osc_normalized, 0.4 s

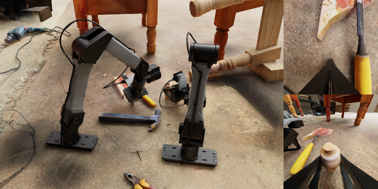R 361 -122 59, 61 76 -21, 78 -63 -1, 42. L 296 46 14, 31 28 -91, 66 -76 -1, 2. Camera -617 -170 697, 81 15 -57, 17 -98 -1

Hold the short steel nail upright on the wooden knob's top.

[0.000, 0.000, 0.000, 0.000, 0.000, 0.000, 1.00, -0.007, -0.046, 0.177, -0.053, 0.039, 0.013, 1.00]
